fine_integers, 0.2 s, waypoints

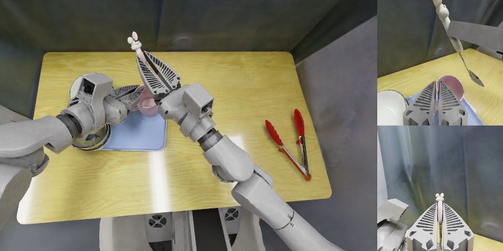R 555 161 234, 81 59 9, 59 -79 -16, 15. L 548 199 92, 65 -47 -60, -56 -83 5, 10. Camera 262 101 619, 29 -10 -95, -7 -99 8
55532,16130,23350,-17536,-4157,-18235,1500,54829,19871,9179,24615,-7264,12120,984

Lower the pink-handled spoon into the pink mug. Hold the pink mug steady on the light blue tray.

57657,19271,23462,-16122,-4234,-18394,0,54825,19893,9190,24632,-7248,12095,0
